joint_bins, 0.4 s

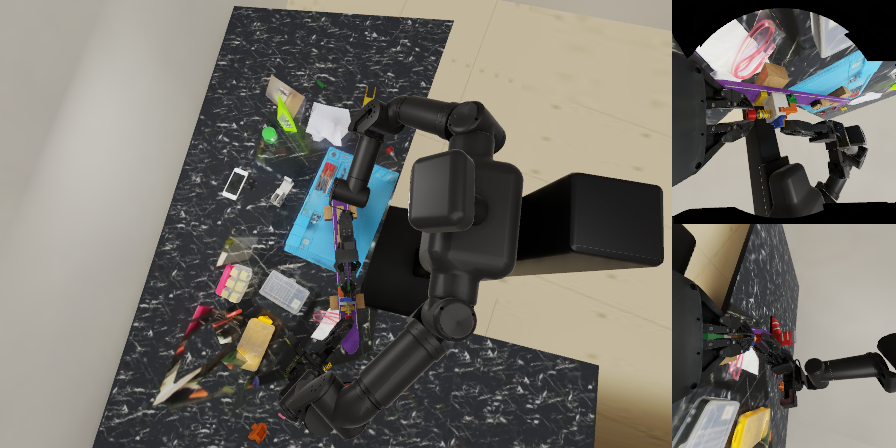R joints 131 -154 -81 -96 -37 -8 22, 204 220 127, -26 93 -26, 96 28 0, 8. L joints 88 127 11 -76 91 -5 -85, 182 311 94, -49 -83 -28, -38 -9 92, 24. Camera 245 211 1259, 4 -19 -98, -98 -21 0

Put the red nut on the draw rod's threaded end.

128 128 128 128 128 128 128 0 128 129 128 127 129 129 129 39
